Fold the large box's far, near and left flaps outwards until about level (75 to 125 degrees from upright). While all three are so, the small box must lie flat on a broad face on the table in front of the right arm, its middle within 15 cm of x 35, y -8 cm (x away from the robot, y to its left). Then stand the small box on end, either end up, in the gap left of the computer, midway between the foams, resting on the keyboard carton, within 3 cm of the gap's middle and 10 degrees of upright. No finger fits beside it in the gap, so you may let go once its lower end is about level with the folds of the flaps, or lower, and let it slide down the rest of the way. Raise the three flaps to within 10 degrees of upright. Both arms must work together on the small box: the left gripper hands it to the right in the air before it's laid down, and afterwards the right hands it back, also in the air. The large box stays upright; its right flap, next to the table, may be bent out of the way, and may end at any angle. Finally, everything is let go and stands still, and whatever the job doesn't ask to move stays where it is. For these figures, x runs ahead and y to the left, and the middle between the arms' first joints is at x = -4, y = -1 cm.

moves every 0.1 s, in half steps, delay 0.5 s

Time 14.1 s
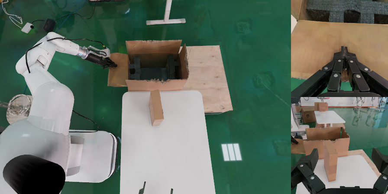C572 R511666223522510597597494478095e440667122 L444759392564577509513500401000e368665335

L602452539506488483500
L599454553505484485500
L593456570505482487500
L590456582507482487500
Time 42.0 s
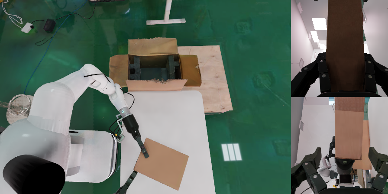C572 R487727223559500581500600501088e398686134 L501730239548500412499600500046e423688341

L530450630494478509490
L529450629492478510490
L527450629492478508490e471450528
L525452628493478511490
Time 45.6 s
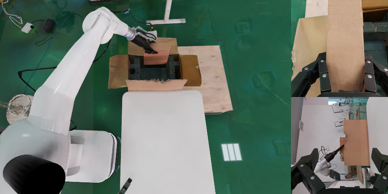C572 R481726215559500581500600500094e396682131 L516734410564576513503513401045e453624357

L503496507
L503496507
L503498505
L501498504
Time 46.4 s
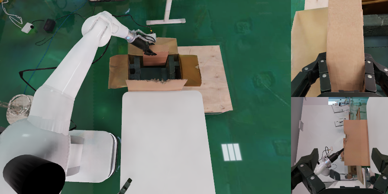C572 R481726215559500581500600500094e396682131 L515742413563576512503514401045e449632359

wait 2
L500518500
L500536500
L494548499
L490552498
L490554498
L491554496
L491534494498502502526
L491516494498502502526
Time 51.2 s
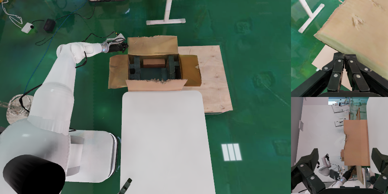C572 R481726215559500581500600500094e396682131 L465767445561560552556513418000e407665357

L504460446496514489500
L467464462497508495500e468484495
L430464474
L399494459498502508500
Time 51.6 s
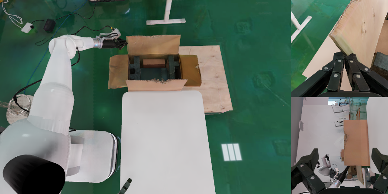C572 R481726215559500581500600500094e396682131 L467751437573555541546505411000e401659358

L387522436495504513500
L384534425493502515500
L386534425495502515500
L386534425493502515500
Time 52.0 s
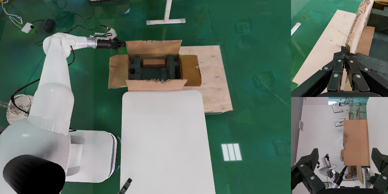C572 R481726215559500581500600500094e396682131 L464743427579551533539500408000e396656358

L387534426493504513500
L400554435495502513500
L412572444497498516500e458518466
L462586469499496512500e482526478
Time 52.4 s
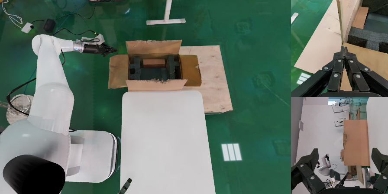C572 R481726215559500581500600500094e396682131 L443746414576559529536501407000e387652355

L498594489502494509500
L543578501502496500500
L563558502498498498500
L569516505497502495500
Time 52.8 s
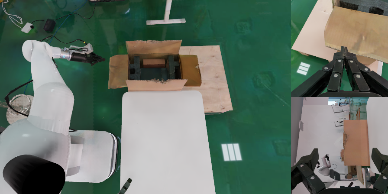C572 R481726215559500581500600500094e396682131 L422755400570567525533501406000e379654350

L562484506497504495500
L539440509499504496500
L526404510499504494500
L543388512502504492500
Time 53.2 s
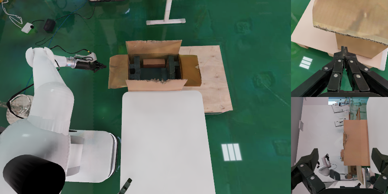C572 R481726215559500581500600500094e396682131 L424772397567569527535503406000e379660348

L553394512
L563410512
L567422513
L575438511e588446526
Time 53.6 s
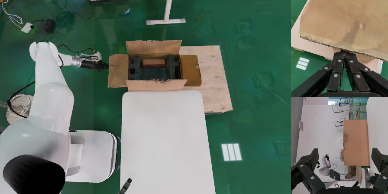C572 R481726215559500581500600500094e396682131 L432768397568569524534500406000e385655353

L576454509e588462518
L569470505
L562480506498502500500
L538490502
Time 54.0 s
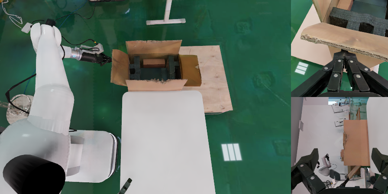C572 R481726215559500581500600500094e396682131 L442748399570567524533499405000e396639361

L514496501
hold
hold
hold
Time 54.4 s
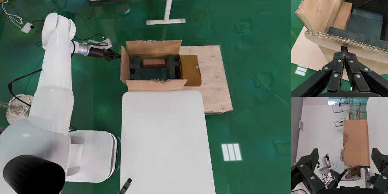C572 R481726215559500581500600500094e396682131 L457740400570567524533499405000e413632365

hold
L490476525506498491500
L481452547510494484500
L497426569512492472500
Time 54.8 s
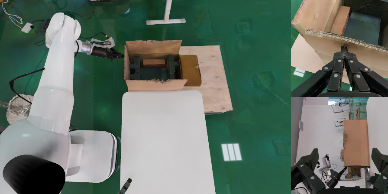C572 R481726215559500581500600500094e396682131 L460739400571567523532499405000e416632365

L523412573516496467500
L569442540514510474500
L607478506509524486500e488524497
L626508477507532497500e516520503
L619524463505532505500
L616534450504534509500
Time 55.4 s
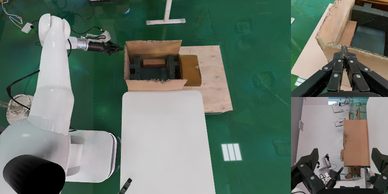C572 R481726215559500581500600500094e396682131 L460728410579555529534501406000e406633364

L615534446506534512500
L610534440505532513500
L610530437505532513500
L607528434506524518500
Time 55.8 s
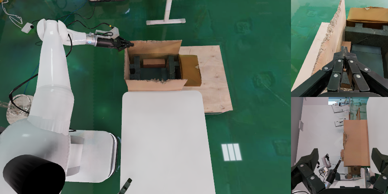C572 R481726215559500581500600500094e396682131 L480724411587547518519504402000e404637363

L607528434508516520500
L604526427505510524500
L602526429506508526500
L600528428508502526500
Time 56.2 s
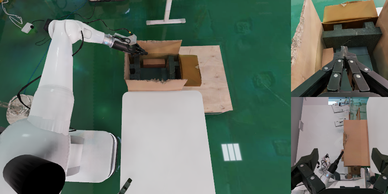C572 R481726215559500581500600500094e396682131 L503732398584554499495506400000e414637365

L595536425508500528500e618454465
L589538432505488526500e623466454
L589538434505484522500
L578542437500470516500
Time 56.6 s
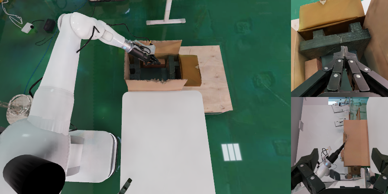C572 R481726215559500581500600500094e396682131 L524738384574566492484507402000e429629364

L577542441499464514500
L572548442496470509500
L583548441500484502500
L574548451499476496500
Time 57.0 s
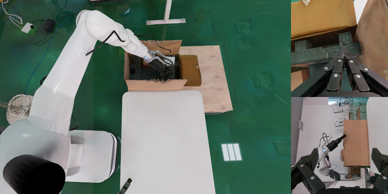C572 R481726215559500581500600500094e396682131 L543745369561579498488507401000e451620356

L566546461500468492500
L554542479498460489500
L550540487502458490500
L546538488505460487500
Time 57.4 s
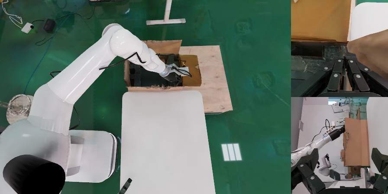C572 R481726215559500581500600500094e396682131 L559753358554583509510505401000e473622341

L545538481506462481500
L532540495515472477500
L523540497519478471500
L513536499518488475500
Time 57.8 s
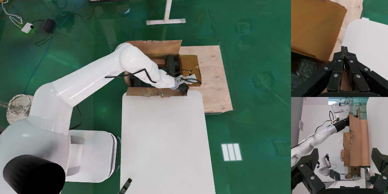C572 R481726215559500581500600500094e396682131 L573762352556580523535502406000e481638332

L504528499517496481500
L502514500510498490500
L497508497
hold
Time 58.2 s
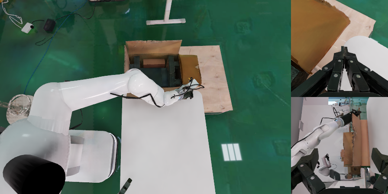C572 R481726215559500581500600500094e396682131 L582768352559568543559499419000e487656315

hold
hold
L499502524
L498506547
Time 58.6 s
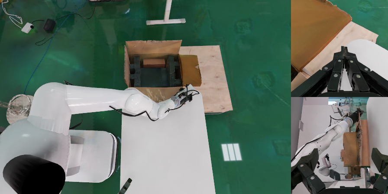C572 R481726215559500581500600500094e396682131 L583773352565557551562499422000e483673303

L498494557502498500500
L499480549506494501500
L504452530511490498500
L504428517515484497500
L498412518519480498500
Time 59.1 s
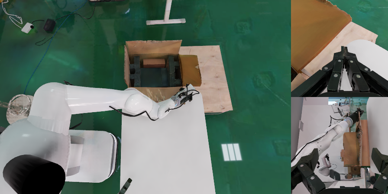C572 R481726215559500581500600500094e396682131 L583773354565557550562499422000e482674303

L490410518517478496500
L476418517515480497500
L466426515515480499500
L460440514514484501500
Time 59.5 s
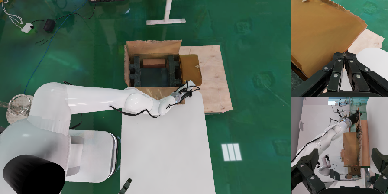C572 R481726215559500581500600500094e396682131 L583770360562556556565503424000e483673303

L455458508510486500500
L456468506508490500500
L458472505506492499500
L475480509504496501500
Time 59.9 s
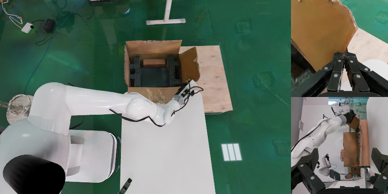C572 R481726215559500581500600500094e396682131 L579756361554549568574511434000e486669296

L491486512
L497490512
L497490512
L497490512
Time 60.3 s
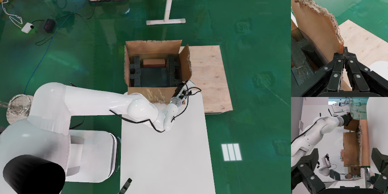C572 R481726215559500581500600500094e396682131 L570749360548545575579514441000e488665294

L497490512
L498492510
L499496506
L499496506
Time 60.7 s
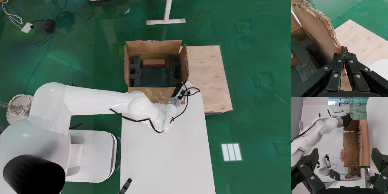C572 R481726215559500581500600500094e396682131 L569748360547545576579515441000e489663295

L499496506
L499496506
L497484475502500500514
L496472446500500500509
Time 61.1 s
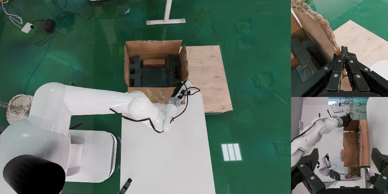C572 R481726215559500581500600500094e396682131 L569748361547545576580515442000e489663295

L499470432498504500524
L501480431496508501518
L500480436495508503533
L501478439495508503524
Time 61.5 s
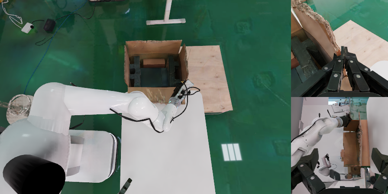C572 R481726215559500581500600500094e396682131 L568747361547545576580516442001e489662295

L501480441495508503534
L501482441495508503523
L501480441495508503533
L499480440496508501523e508458473
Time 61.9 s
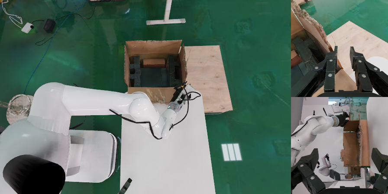C572 R481726215559500581500600500094e396682131 L567740351548545576579516441027e492656292

L501492459496506501514e505470477
L505502477
L505508487
L503508486
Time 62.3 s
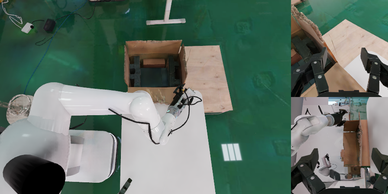C572 R481726215559500581500600500094e396682131 L566735342550547573576517437066e493650291

L503508486
L503508488
L502506490
L502504492
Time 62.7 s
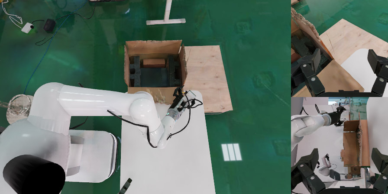C572 R481726215559500581500600500094e396682131 L565732337551548572575516436084e494645288

L501502494
hold
hold
hold
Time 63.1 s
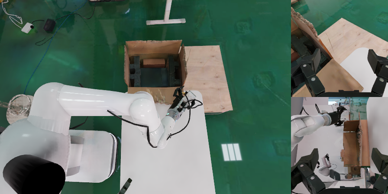C572 R481726215559500581500600500094e396682131 L566733336551548571574516435084e494645288

hold
hold
hold
hold
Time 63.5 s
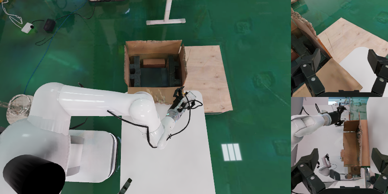C572 R481726215559500581500600500094e396682131 L566733336552548571574516435084e494645288

hold
hold
hold
hold
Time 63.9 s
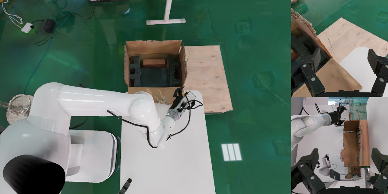C572 R481726215559500581500600500094e396682131 L566733335552548571574516435084e494645288

hold
hold
hold
hold
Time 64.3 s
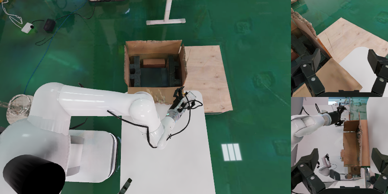C572 R481726215559500581500600500094e396682131 L566733335552549571574516435084e494645288

done
